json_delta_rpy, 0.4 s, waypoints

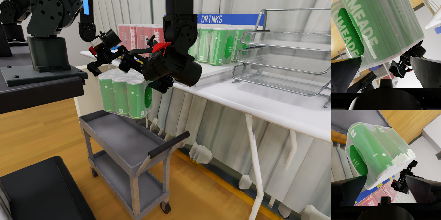R 237 -194 34, 11 88 -46, -74 38 55, 86. L 234 -45 34, -16 -93 -34, 84 -31 45, 86. Camera -86 -667 205, 61 65 -45, 73 -68 2

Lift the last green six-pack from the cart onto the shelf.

{"right": {"position": {"x": -27.4, "y": 15.7, "z": 54.2}, "rotation": {"roll": 7.9, "pitch": 8.4, "yaw": -2.6}}, "left": {"position": {"x": 14.9, "y": -27.8, "z": 59.1}, "rotation": {"roll": -4.3, "pitch": -5.7, "yaw": -3.0}}}
